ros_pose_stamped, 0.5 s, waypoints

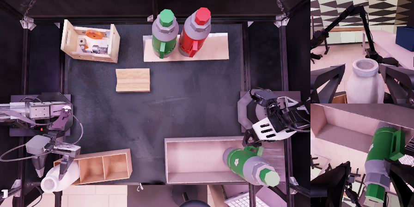R -96 -305 261, -43 25 -87, 14 -93 -34, 54. L -200 342 240, -98 20 -1, 20 98 0, 57. Camera -13 -3 857, 7 0 -100, -2 -100 0
right_pose: {position: {x: -0.0959, y: -0.3053, z: 0.2609}, orientation: {x: -0.961, y: -0.104, z: 0.205, w: 0.154}}
right_gripper: {position: 0.0537}
left_pose: {position: {x: -0.1995, y: 0.3423, z: 0.2402}, orientation: {x: -0.075, y: -0.708, z: -0.071, w: 0.699}}
left_gripper: {position: 0.0570}

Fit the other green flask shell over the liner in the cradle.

right_pose: {position: {x: -0.1543, y: -0.3582, z: 0.2995}, orientation: {x: -0.906, y: 0.123, z: 0.397, w: 0.086}}
right_gripper: {position: 0.0543}
left_pose: {position: {x: -0.1994, y: 0.3422, z: 0.2404}, orientation: {x: -0.075, y: -0.708, z: -0.070, w: 0.699}}
left_gripper: {position: 0.0573}
